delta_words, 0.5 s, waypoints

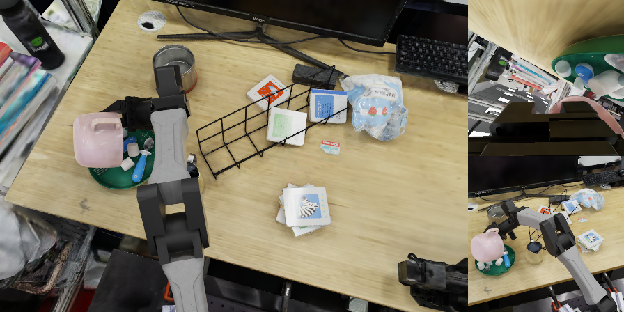R -308 628 385, -92 37 10, 8 44 -89, 10. Camera 753, 0 91 41, 100 0 0

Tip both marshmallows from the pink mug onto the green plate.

R down 5 near 1 tipnear 1 close 10
